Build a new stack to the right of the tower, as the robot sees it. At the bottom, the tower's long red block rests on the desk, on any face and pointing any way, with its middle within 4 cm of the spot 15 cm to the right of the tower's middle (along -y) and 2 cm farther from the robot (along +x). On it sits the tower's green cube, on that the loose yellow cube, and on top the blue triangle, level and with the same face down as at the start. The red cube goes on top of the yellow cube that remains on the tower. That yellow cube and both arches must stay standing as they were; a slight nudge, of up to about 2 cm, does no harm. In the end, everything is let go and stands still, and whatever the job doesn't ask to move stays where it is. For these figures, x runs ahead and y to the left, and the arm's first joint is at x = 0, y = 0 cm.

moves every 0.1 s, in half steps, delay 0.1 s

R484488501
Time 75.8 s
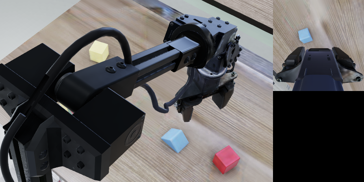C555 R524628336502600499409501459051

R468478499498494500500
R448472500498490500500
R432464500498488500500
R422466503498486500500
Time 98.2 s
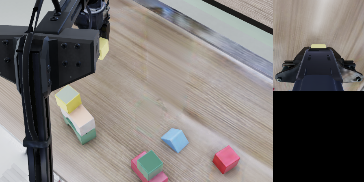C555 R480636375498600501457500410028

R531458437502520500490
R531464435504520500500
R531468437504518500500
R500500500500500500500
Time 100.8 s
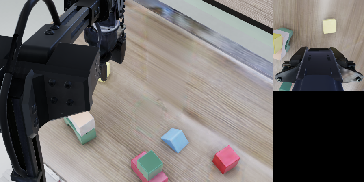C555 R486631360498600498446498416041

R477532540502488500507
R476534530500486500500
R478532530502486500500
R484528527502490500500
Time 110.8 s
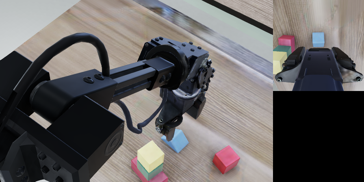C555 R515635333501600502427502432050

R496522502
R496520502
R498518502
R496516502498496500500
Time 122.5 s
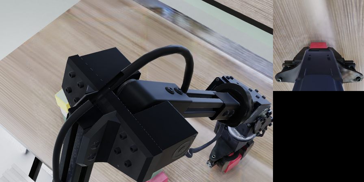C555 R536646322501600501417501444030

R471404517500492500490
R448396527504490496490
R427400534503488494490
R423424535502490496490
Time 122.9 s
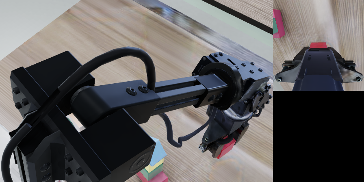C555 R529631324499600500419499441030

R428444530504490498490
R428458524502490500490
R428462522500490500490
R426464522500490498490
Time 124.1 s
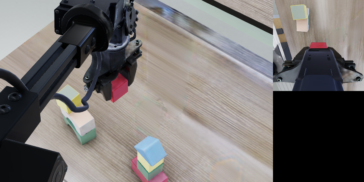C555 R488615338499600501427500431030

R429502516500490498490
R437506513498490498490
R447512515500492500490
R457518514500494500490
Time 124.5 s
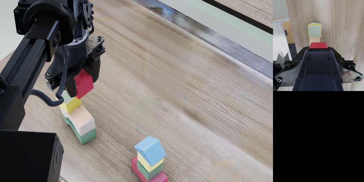C555 R476616340498600500431499428030

R469514511
R480512506500496498490
R484512505
R488514505
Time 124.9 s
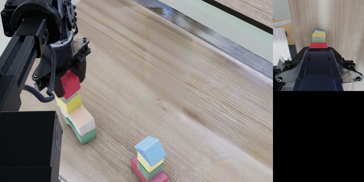C555 R471619342498600500432499426030

R494514503
R496514500
R496512502
R496512502
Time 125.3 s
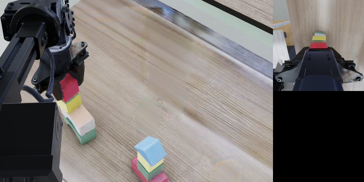C555 R470622342498600501433500426030

R496508502
R496506500
R496504502
R496502502
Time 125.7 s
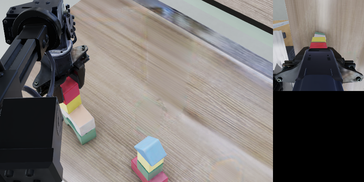C555 R470624343498600501433500426030

R496500500
hold
R496500502
R496500502
hold
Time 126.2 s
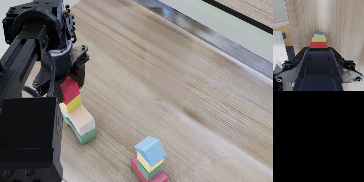C555 R470624343499600501432500426030

hold
hold
R498500500500500500514
R498500500500500500511
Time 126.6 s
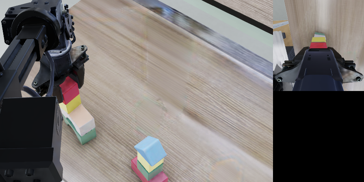C555 R470624343499600501432500426031

R498500500500500500506
hold
hold
hold
R503480506502500500511
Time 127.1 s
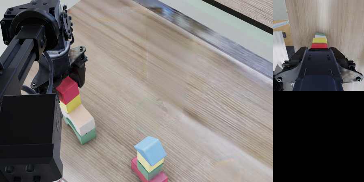C555 R469624343499600500433500426040

R501462510500500500511
R501442506500500500506
R502424504
R502430502
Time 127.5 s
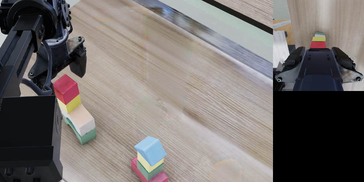C555 R469618344499600499433498426050

R502442502
R502468498
R502488496
R502494496
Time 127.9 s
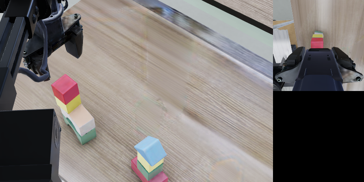C555 R469610345498600501433499426050

R504496496
R504496496
R502496496
R502496496
R502496498
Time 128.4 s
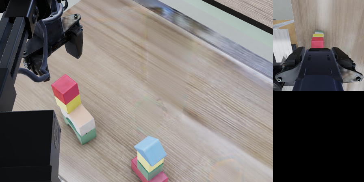C555 R469609344499600500433499426050

hold
hold
hold
hold
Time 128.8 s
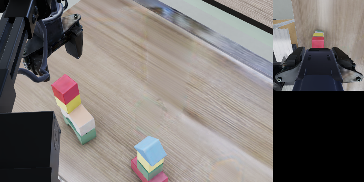C555 R469609344499600500433499426050

hold
hold
hold
hold
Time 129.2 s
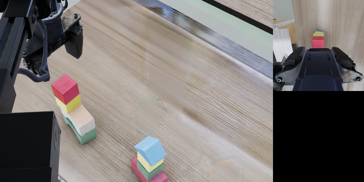C555 R469609344499600500433499426050

hold
hold
hold
hold
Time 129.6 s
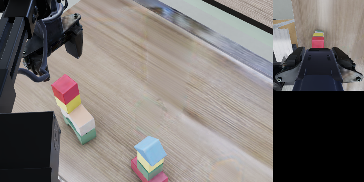C555 R469609344499600500433499426050

hold
hold
hold
hold
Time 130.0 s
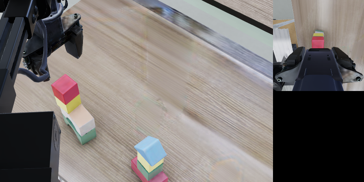C555 R469609344499600500433499426050

done
